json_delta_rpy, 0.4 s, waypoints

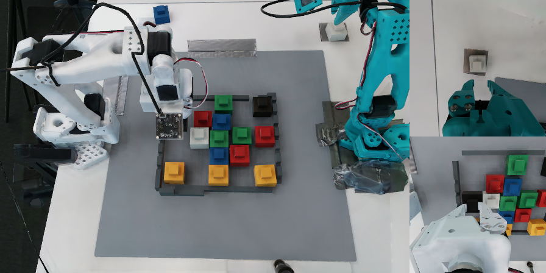R -20 -70 74, 1 0 -100, -6 100 0, 15. L -265 195 62, -9 2 -100, 98 15 -9, 21. Camera 247 4 547, -44 -6 -90, -8 100 -3

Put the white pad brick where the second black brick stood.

{"right": {"position": {"x": -41.0, "y": -5.9, "z": 0.2}, "rotation": {"roll": 0.6, "pitch": 0.2, "yaw": -0.1}, "grip": 0.00}, "left": {"position": {"x": -12.9, "y": 17.7, "z": -13.0}, "rotation": {"roll": 0.6, "pitch": -0.7, "yaw": 1.4}, "grip": 0.17}}
